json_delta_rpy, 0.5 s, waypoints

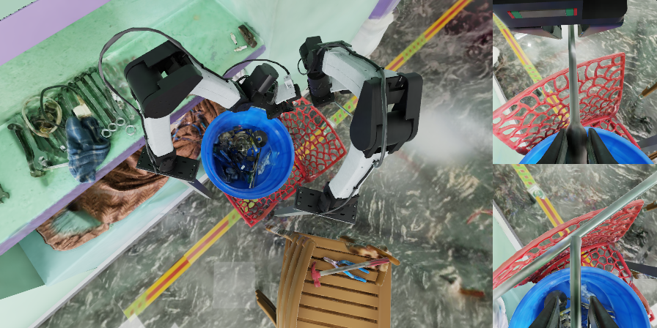R 348 -191 466, 16 -39 -91, -92 -40 0, 22. L 298 -83 463, 31 -77 -55, -93 -38 0, 16. Camera -121 -15 1136, 25 4 -97, 25 -97 2

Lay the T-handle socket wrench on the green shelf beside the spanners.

{"right": {"position": {"x": 3.9, "y": -9.2, "z": 19.8}, "rotation": {"roll": -0.3, "pitch": -1.3, "yaw": -1.9}, "grip": 0.23}, "left": {"position": {"x": -0.8, "y": 17.9, "z": -8.9}, "rotation": {"roll": 0.0, "pitch": 0.4, "yaw": 2.3}, "grip": 0.00}}
